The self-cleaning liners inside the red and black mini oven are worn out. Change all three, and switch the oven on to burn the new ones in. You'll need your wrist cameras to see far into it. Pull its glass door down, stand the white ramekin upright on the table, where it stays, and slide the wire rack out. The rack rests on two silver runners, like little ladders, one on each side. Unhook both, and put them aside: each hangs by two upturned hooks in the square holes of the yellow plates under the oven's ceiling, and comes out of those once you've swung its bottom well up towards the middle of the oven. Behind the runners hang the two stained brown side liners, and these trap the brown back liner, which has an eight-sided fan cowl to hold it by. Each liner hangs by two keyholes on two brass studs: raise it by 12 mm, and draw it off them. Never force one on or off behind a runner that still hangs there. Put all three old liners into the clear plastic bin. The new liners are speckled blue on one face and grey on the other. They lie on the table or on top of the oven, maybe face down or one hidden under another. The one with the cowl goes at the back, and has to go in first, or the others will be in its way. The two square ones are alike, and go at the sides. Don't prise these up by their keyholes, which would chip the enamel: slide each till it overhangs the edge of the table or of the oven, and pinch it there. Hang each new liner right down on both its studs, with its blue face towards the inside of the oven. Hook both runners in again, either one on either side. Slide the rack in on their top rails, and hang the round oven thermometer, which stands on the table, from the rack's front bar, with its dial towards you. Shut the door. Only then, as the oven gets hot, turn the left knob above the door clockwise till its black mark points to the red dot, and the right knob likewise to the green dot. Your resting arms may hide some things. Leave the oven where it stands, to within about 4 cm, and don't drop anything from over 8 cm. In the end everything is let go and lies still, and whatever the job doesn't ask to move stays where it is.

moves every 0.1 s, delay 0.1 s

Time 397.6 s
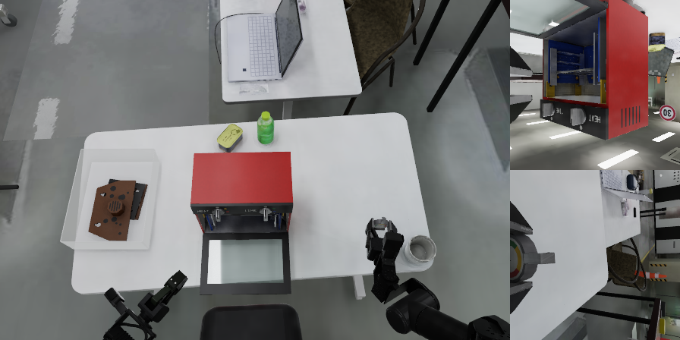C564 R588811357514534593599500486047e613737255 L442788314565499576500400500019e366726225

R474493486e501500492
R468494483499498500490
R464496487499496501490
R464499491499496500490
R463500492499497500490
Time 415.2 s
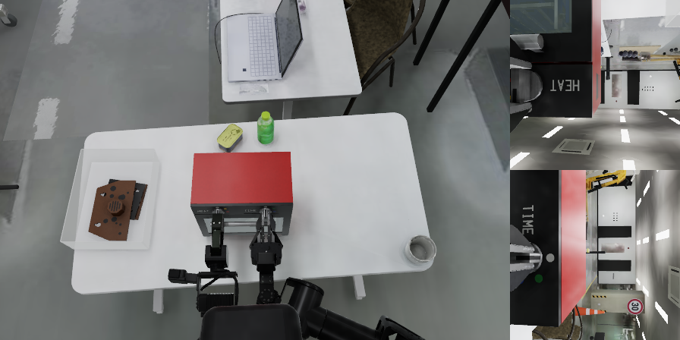C564 R500772350499499600600499501010e576769255 L467772349500499600500400499034e422775228

R500499501502500539491 L500501501501500533490
R500500501502500546491 L500501501502500540490
R500500501502500547491e466514474 L500500501501500540490
R500500501501501546491e464512477 L500500501501501540490
R500500500501501546491 L500500501501501540490
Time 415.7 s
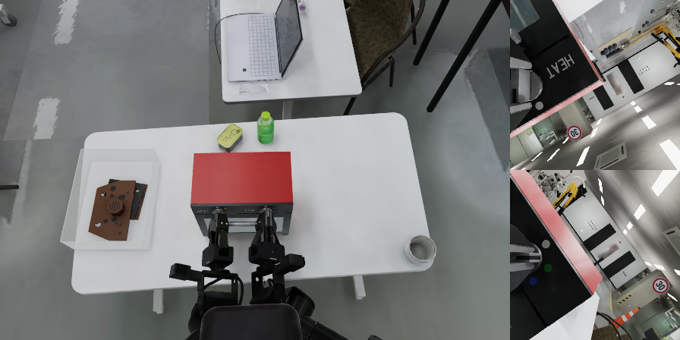C564 R500772350498499600577564502010e568773248 L466772349500500600557418500034e415774232

R500500500501501527514 L500500501502500540490
R500500500500501507513 L500500501502500540490
R500500500500500500510 L500500501501501540490
Re505499508 L500500501501501540490
Re506498510 L500500501501500540490
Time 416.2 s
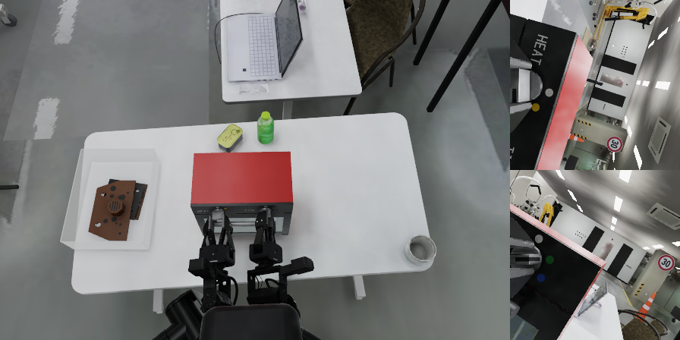C564 R499772350500499600552585501021e561775244 L466771349500500600599484500034e402769240

L500500501501500540490
R501501490 L501499501501501523514
R500501478 L501499501500501507509e499500500
R512503473 L500500501500500501507e502502496
R525504476
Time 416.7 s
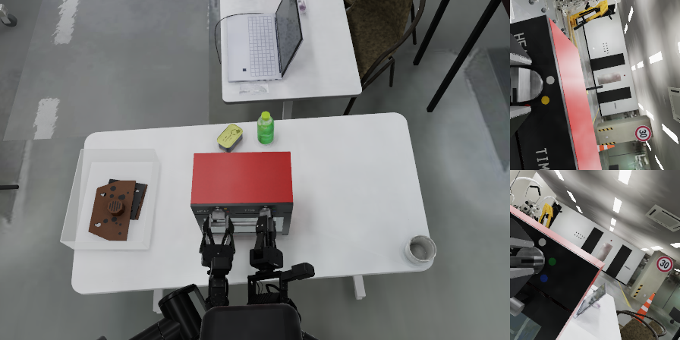C564 R501771344499498600553585502021e564774243 L466771350500501600598520500042e397765245

R523503484
R511503492
R503502497
R501501499 L499499489
L499500480
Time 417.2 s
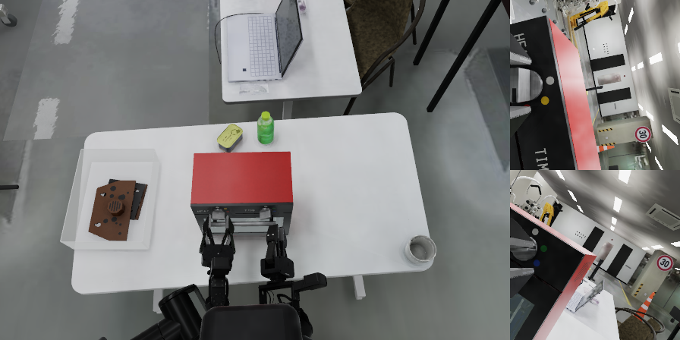C564 R507772341499498600553585502021e570772239 L466771349499500600598519501042e397765243

L500502482
L494502488
L489500492
L488500493
L490500494
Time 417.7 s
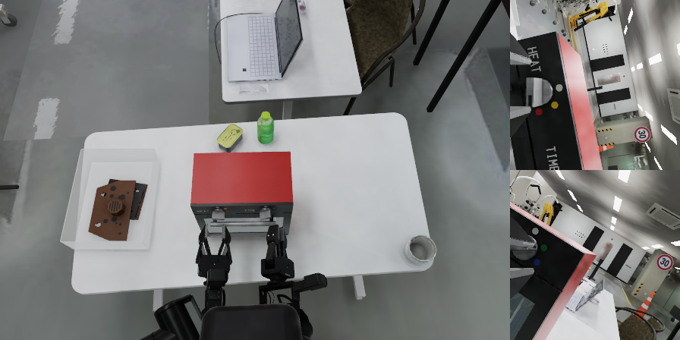C564 R507772341499499600553585502021e570772239 L463771342500500600598519500042e393763239

L492500495
L493500496
L493500496
L493500496
L494501496
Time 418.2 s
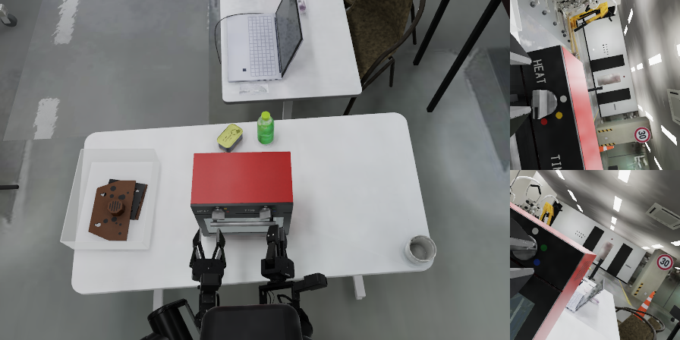C564 R507772341499499600553585502021e570772239 L460771340500500600598519500042e390761238

L496500498
hold
hold
hold
hold
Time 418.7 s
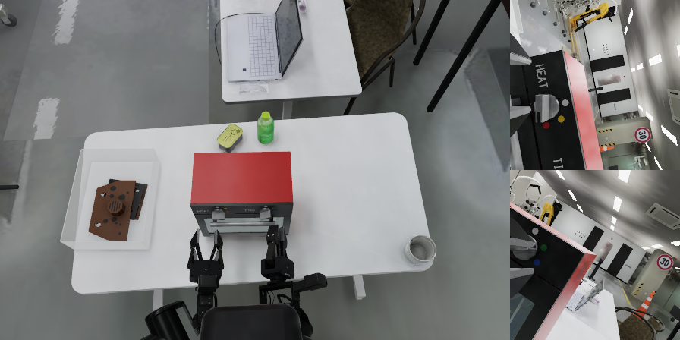C564 R507772341499499600553585502021e570772239 L459771339500500600598519500042e389760237

hold
hold
hold
hold
hold
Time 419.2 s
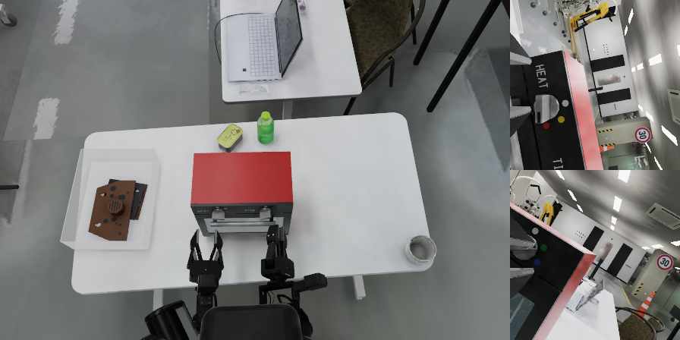C564 R507772341499499600553585502021e570772239 L459771339500500600598519500042e389760237

hold
hold
hold
hold
hold
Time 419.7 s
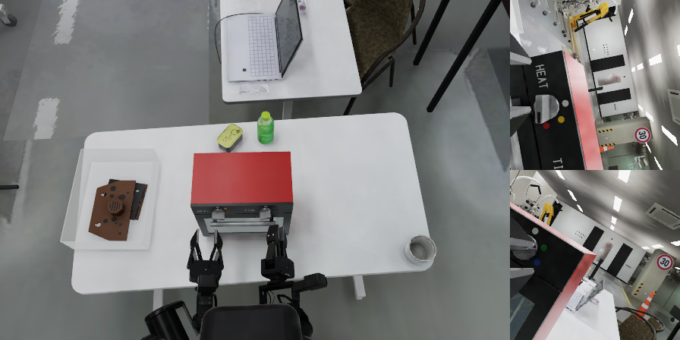C564 R507772341499499600553585502021e570772239 L459771339500500600598519500042e389760237

done
